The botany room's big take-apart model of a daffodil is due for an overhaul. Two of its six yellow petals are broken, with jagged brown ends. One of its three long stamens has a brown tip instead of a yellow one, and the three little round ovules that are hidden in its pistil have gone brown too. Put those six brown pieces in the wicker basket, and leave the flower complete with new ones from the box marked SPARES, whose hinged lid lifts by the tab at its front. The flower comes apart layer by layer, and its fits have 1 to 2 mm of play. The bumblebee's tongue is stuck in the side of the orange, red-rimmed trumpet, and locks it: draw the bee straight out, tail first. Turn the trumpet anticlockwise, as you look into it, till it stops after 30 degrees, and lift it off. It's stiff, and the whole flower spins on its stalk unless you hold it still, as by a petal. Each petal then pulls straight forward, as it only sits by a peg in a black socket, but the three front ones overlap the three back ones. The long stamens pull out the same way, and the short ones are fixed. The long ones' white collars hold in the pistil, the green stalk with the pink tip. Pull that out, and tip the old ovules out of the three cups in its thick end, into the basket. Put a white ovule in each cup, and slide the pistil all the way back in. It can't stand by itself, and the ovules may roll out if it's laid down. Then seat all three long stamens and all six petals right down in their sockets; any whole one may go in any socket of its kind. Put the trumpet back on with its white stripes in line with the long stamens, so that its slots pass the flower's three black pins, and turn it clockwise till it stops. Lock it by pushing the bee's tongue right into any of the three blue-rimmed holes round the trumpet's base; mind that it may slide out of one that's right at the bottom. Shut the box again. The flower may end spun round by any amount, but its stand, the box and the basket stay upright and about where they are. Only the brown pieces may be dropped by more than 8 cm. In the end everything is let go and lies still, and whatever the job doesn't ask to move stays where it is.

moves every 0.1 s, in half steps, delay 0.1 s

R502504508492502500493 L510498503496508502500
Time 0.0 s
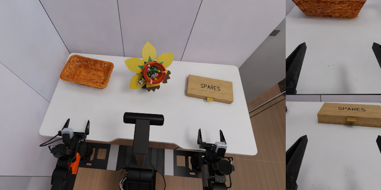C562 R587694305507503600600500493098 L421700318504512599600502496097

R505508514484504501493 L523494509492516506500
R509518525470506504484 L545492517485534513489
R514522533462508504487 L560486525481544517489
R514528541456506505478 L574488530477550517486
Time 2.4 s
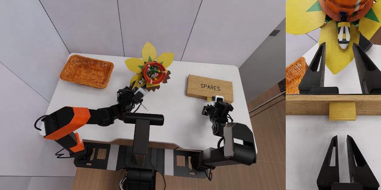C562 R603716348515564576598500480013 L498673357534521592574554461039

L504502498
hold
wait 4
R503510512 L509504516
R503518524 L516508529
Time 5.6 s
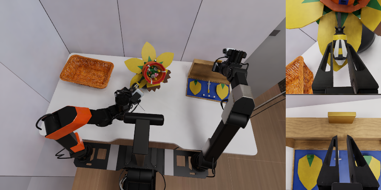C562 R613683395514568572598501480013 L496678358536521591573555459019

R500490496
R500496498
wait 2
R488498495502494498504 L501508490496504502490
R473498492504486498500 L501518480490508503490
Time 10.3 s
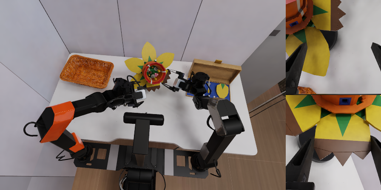C562 R532678373416512553535439571074 L503676350561557555520556420095

L519422549526504493500
L528428540523522485500
L518448531517520487500
L509466523512514491500
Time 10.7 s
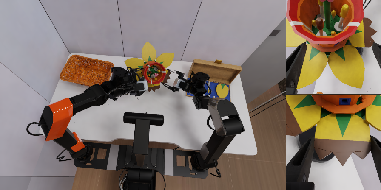C562 R532678373416513553535439571074 L506662357566545560518568429096

L505484512506506496500
L500494508
hold
hold
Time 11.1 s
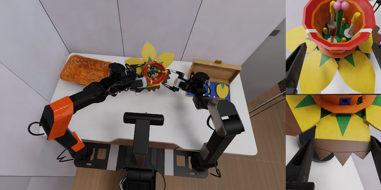C562 R532678373416513553535439571074 L508658360572539558517571431096

hold
L511506509
L521510519500502502500
L534520528
L540528536
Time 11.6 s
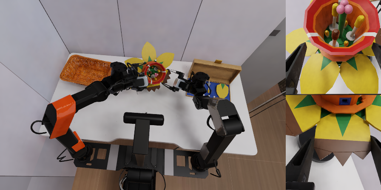C562 R532678373416513553535439571074 L509657361572538558517571432096

L540532532
L536530526
L521520515
L510510505
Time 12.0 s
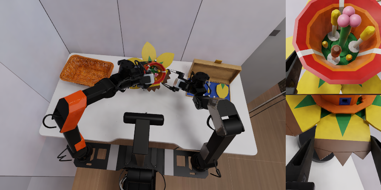C562 R532678373416513553535439571074 L516662367572539558517571432096

L504502500500500500464
L502496500500500500464
L502496498500500500478
L502496498500500500483
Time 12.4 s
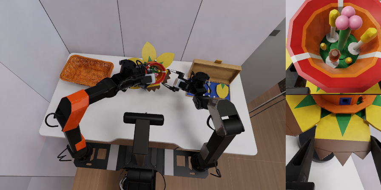C562 R532678373416513553535439571074 L517663368571540558517571431078

L502496498500500500483
L500496498500500500483
hold
hold
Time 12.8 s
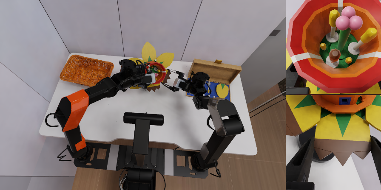C562 R532678373416513553535439571074 L517663368571540558516571431078

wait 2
L500500500502492492490
L500500500503484484490
L500498498507478478490
L500498498506476474490
L500498496506474474490
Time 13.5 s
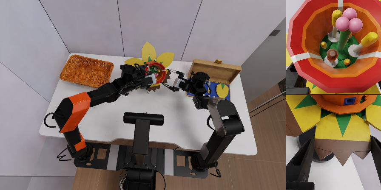C562 R532678373416513553535439571074 L517663368568531567532569436078

L502502496506474474490
L504502496506474474490
L504502496506474474490
L504504498505478478490
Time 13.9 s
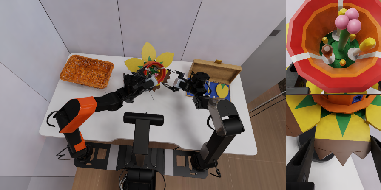C562 R532678373416513553535439571074 L517663368559517579554565446078

L504504498505482480490
L504504498503490488490
L504504498
hold
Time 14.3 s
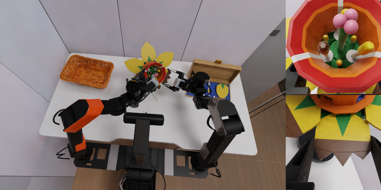C562 R532678373416512553535438570074 L517663368550507587568558456078

hold
hold
L500496500498504502490
L498494500498508506490
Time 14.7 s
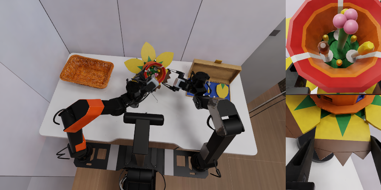C562 R532678373416512553535438570074 L517663368549507587568558456078

L501484488498508504490
L505476478
L506460466
L509452455
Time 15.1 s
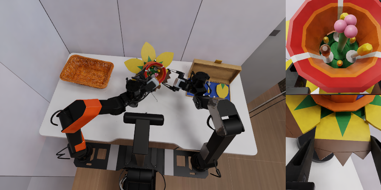C562 R532678373416512553535438570074 L517661367551510585566559454078

L511440445
L511432439
L509438441506508496490
L503448450510512493490
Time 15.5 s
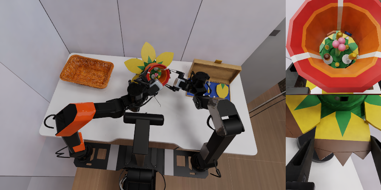C562 R532678373416512553535438570074 L520652357552510585565560453078

L492466460523520485490
L486476463533530476490
L483494475527524480490
L481500489519514487490
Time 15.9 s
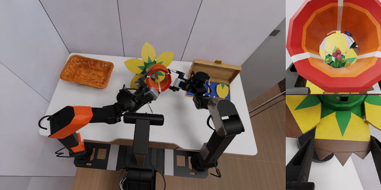C562 R532678373416512553535438570074 L520645348565489575565559452077

L490500497510506495490
L494504502
hold
hold
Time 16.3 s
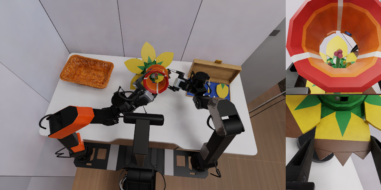C562 R532678373416512553535438570074 L519645347568482571566559453077

hold
hold
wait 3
R500502498500500500516 L486498493496502492490
R500502498500500500516 L475498485491502482490
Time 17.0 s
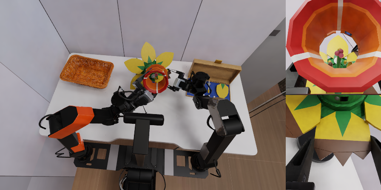C562 R532678373416512553535438570076 L518645347568482571566559453077

R513500489498500500510 L445498477487496475490
R529496482 L420500473482492473490
R547492477490508505476 L400512474488480499490
R555484475484516509476 L385518481493468524490
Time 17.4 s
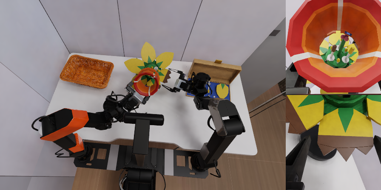C562 R534679372416513553536440572083 L507648345561482577574546452077

R549482477477522513461 L383524487494468536490
R553478485473528518465 L383524493496472538490
R562466490473536522460 L386532499490480531490
R549470479469532524460 L384540503485484521490
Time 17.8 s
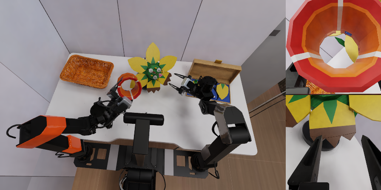C562 R543678369423516562553460575046 L486657344546502589568564464077

R551478477464536528468 L376544509480482505490
R557474477464540532481 L376550511475478491490
R545476477475530525490 L375552513475470483490
R533480480487520517500 L375556513475464479490
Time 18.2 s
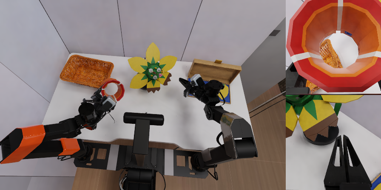C562 R552675366437520575575493565002 L464669346534519592569561462077

R517490487492510508500 L375560513475458479490
R510496493 L375562513477452481490
R506498498 L377562513477446481490
R506498498 L379564513477444481490
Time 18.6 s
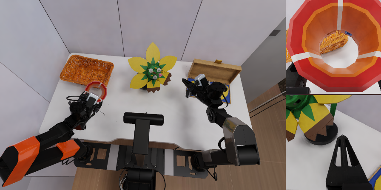C562 R554673365440520578579500561000 L441682348512533594586543474077

R506498498 L389562516481448479490
R506498498 L395560518483450477490
R504498498 L401560522484454473490
L405560523486458471490
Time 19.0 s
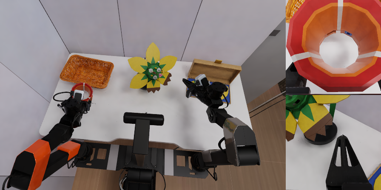C562 R555673365441520578580500560000 L421693351489544589597525499077

L405564523484460469490
L405568523482462467490
L427570518487472477490
L449570511491482484490
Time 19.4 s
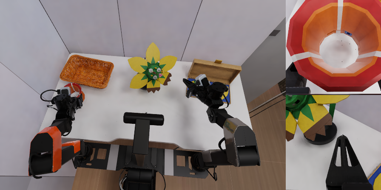C562 R555673365441520578580500560000 L405702355480553582598505520077

L478564503491492490490
L490554501492496496490
L498532500
L500518500
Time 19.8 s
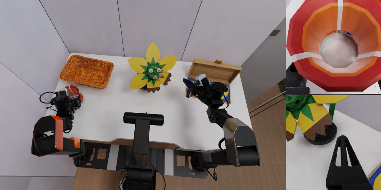C562 R555673365441520578580500560000 L401712356479557579597501525077

L500506502
hold
hold
L500500502500500498520
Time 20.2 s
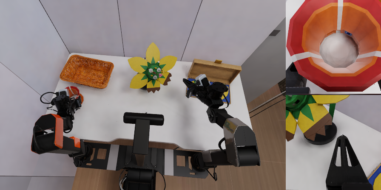C562 R555673365441520578580500560000 L400713356479558579597501525077

L500500502500500498520
L500502500500498500514
hold
hold
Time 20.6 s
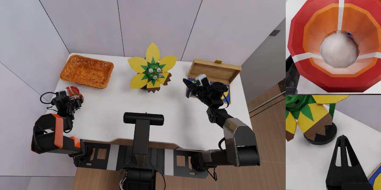C562 R555673365441520578580500560000 L400713356479558579597500526096

hold
hold
L503490486
L504480474
L509456455
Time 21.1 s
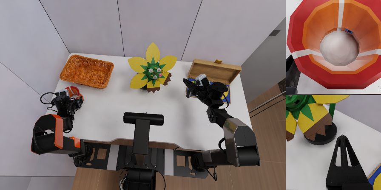C562 R555673365441520578580500560000 L401714354479560577596500526096

L515438443508500502500
L519428451511508513500
L524424465511514523500
L543424489514528531488
